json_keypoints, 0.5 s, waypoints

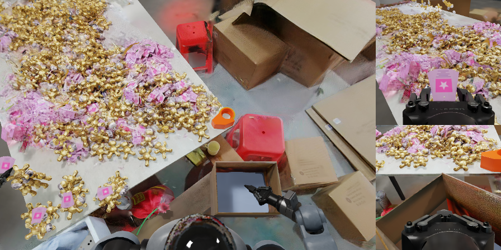R 281 -237 376, 47 66 -59, 73 -66 -16, 0. L 279 811 518, 82 -2 -57, -6 -100 -4, 52. Camera 78 20 1470, 42 2 -91, 5 -100 0
{"right": {"points": [224.7, -316.4, 446.9, 273.5, -230.8, 377.7, 288.1, -244.1, 374.5]}, "left": {"points": [179.9, 814.3, 586.4, 276.5, 775.3, 516.7, 280.7, 847.3, 519.7]}}

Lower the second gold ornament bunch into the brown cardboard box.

{"right": {"points": [232.5, -197.5, 384.4, 270.5, -103.3, 319.7, 286.7, -114.4, 316.2]}, "left": {"points": [173.4, 717.4, 619.5, 278.1, 681.8, 570.3, 284.2, 712.9, 571.1]}}
